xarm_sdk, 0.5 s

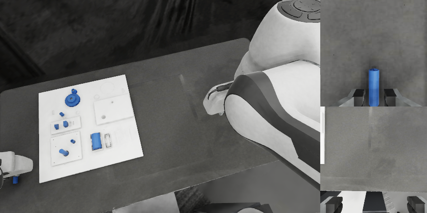R 325 -249 316, -4 -1 -100, -1 -100 1, 77. L 414 487 37, -2 0 -100, -4 -100 0, 22. Camera 167 8 790, 41 -12 -90, -30 -95 -1
right.set_servo_cartesian([325.2, -249.0, 316.0, 179.4, 2.1, -0.3])
right.set_gripper_position(843)
left.set_servo_cartesian([413.8, 487.0, 37.3, 179.9, 1.1, -2.5])
left.set_gripper_position(239)

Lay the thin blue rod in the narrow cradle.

right.set_gripper_position(846)
left.set_servo_cartesian([414.1, 487.8, 32.3, 180.0, 0.0, -2.5])
left.set_gripper_position(263)
